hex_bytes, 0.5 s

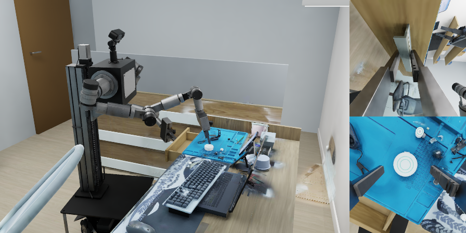R 192 738 1638, 27 96 4, 13 1 -99, 73. L 6 862 1892, 50 21 -84, 11 -98 -17, 16. Base. Camera 809, 0 34 94, 100 0 0

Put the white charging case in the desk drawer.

8227CC8E07FA8017D032D800800800800800800FFF800800800
